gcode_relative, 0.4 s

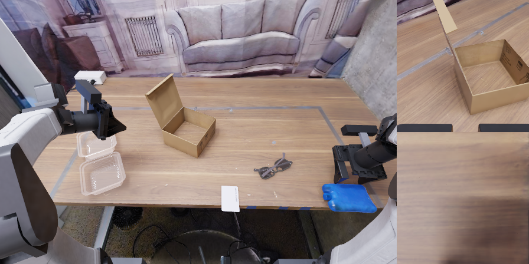R 279 -450 33, 29 0 -96, -3 -100 -1, 74. L 390 271 165, 63 -65 -42, -71 -70 1, 0. Camera -62 24 622, 69 1 -72, 1 -100 -1

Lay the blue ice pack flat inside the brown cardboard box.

T1 G91 G1 X10.5 Y0.1 Z14.4 A0.0 B-0.1 C0.0 S74.0
